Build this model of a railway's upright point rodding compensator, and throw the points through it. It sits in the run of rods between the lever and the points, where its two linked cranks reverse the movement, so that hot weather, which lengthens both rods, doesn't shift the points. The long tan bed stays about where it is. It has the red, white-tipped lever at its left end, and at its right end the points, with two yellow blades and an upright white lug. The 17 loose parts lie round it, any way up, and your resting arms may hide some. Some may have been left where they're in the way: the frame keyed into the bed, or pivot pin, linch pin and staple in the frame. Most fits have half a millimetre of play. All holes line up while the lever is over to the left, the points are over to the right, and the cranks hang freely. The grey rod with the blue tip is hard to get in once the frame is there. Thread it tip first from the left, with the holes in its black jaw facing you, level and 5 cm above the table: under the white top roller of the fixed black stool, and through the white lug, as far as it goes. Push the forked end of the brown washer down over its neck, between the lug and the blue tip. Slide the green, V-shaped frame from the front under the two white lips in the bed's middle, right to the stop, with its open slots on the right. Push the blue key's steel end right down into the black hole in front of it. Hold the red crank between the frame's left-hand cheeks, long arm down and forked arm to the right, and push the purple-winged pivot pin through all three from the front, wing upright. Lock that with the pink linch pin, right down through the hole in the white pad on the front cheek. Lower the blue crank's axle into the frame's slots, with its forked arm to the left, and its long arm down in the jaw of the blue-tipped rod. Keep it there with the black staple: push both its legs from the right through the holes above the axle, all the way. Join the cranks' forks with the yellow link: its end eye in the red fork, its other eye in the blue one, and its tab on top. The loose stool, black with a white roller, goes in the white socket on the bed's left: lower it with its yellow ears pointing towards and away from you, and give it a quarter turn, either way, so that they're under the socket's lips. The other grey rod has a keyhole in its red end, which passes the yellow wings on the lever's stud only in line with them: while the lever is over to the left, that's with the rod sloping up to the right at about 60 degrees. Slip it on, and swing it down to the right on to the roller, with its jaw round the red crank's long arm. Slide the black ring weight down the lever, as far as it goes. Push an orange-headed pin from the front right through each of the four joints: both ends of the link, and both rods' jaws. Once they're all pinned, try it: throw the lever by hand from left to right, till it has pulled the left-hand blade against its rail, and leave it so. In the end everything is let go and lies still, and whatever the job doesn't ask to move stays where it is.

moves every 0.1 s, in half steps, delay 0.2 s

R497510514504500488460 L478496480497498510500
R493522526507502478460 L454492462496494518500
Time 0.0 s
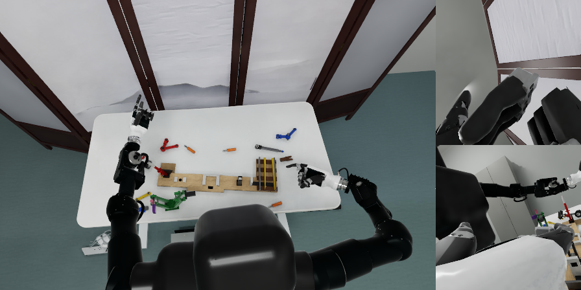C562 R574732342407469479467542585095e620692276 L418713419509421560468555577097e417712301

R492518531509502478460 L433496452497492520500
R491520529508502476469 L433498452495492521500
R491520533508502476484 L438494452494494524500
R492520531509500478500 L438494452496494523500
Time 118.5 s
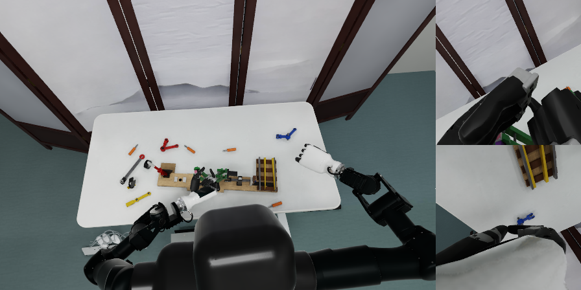C562 R580728354496594533411482542000e622667264 L486740351505507600586550492021e404733262

L490472512530500523500
L490474512530500523500
L489474510530500525500
L491476510530498525500
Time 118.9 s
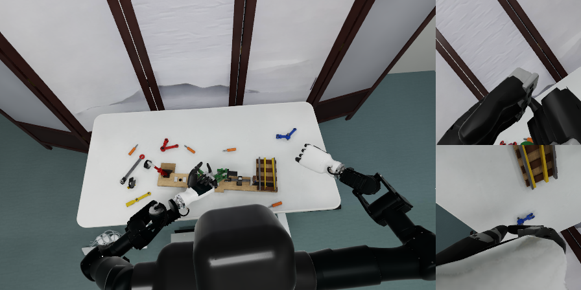C562 R580728354496594533411482542000e622667264 L484734355505485599576564506021e402731265

L491476510530498525500
L491476510528498524500
L489478510528498524500
L490478508530498525500
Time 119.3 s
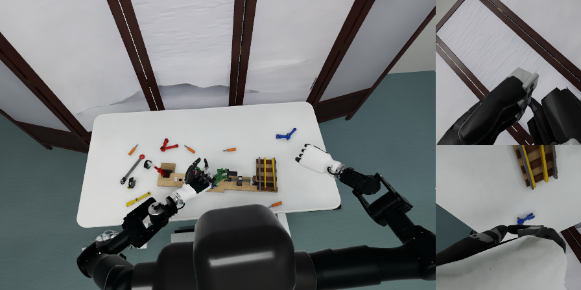C562 R580728354496594533411482542000e622667264 L481728357509464593564574523021e399728268

L490480508530498525500
L492480507529498526500
L492482507529496526500
L491482505529496526500
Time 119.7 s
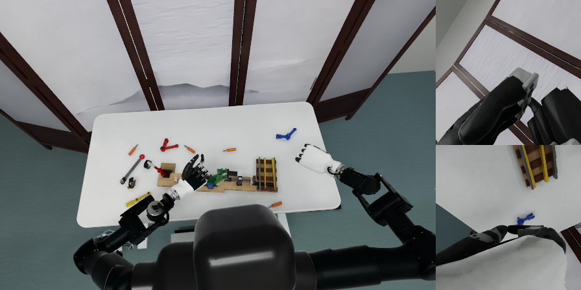C562 R580728354496594533411482542000e622667264 L479722359516446583549577541021e397725270

L493484505529498526500
L493486505529498526500
L493488505527496526500
L494488502527496526500
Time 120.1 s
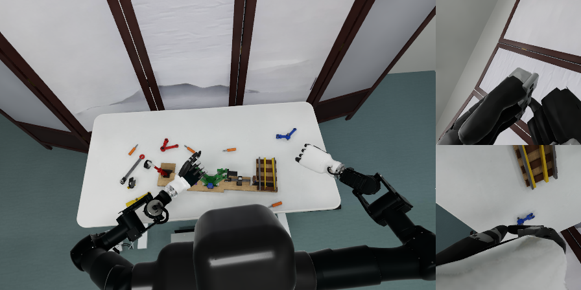C562 R580728354496594533411482542000e622667264 L477717361527432568532573560021e395722272

L496492501529498528500
L496494501527498528500
L496496499527498526500
L496498499527498528500
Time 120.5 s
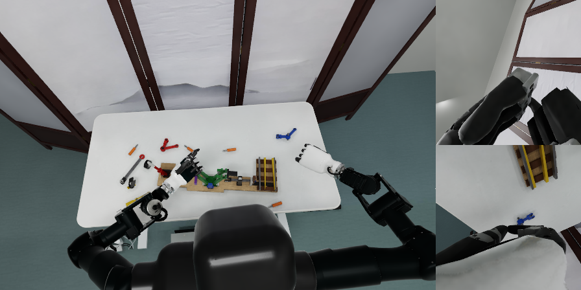C562 R580728354496594533411482542000e622667264 L477714361539426555519565574020e394719274

L497504499527498528500
L497504499527498528500
L499508496525500527500
L499510496526500529500
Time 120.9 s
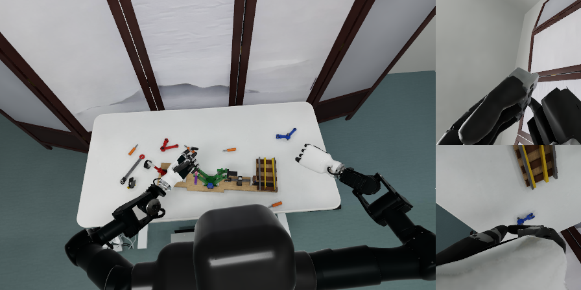C562 R580728354496594533411482542000e622667264 L476713360554426540506551586020e393716275

L499514496526502529500
L499518496524502530500
L498524494524502530500
L497528492524502532500
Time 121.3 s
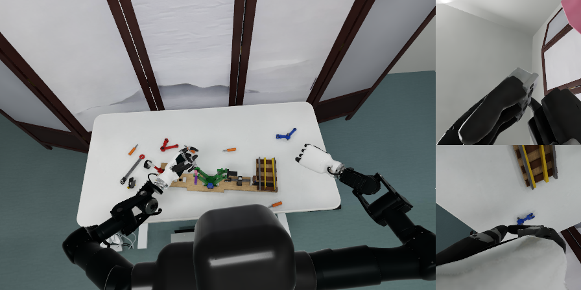C562 R580728354496594533411482542000e622667264 L477715359569432526498534594020e392714276

L497534492522504532500
L495536491522504530500
L494544489520506531500
L493548488517506530500
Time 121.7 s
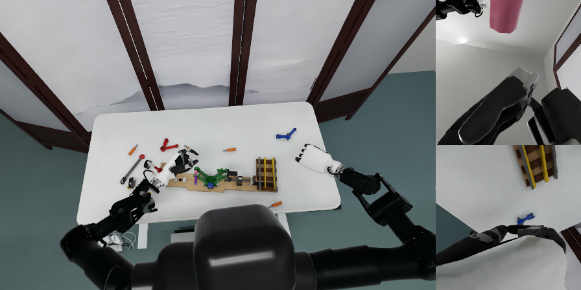C562 R580728354496594533411482542000e622667264 L477721356584447513495515599020e391711277

L493530494511504519500
L493524494507504512500
L495526491504504511500
L493526492503502509500
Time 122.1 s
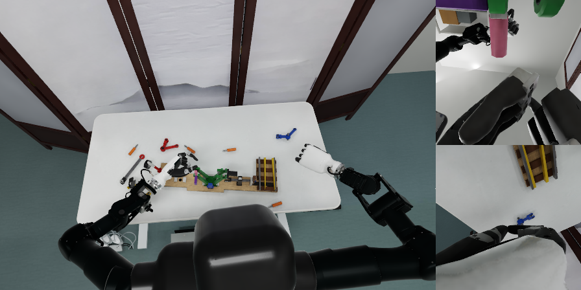C562 R580728354496594533411482542000e622667264 L477728354592461504497504600020e390710278

L495520493503502508500e501510491
L496518495502502506500e500512489
L497520492499502504500
L499518492501502504500
